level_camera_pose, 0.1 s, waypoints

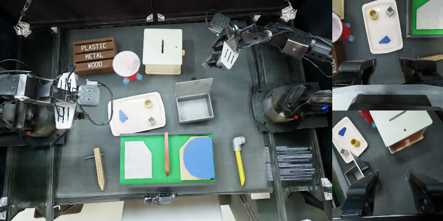R 138 673 332, -59 80 8, 39 20 90, 51. L -244 637 146, 30 96 1, 2 0 -100, 42. Camera 852, -1 98 21, 100 1 0
R535668333441580508539520590051 L439659287530596501502500400042

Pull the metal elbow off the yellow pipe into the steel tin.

R541667319440580504553537576052 L439660287528596501502500400042
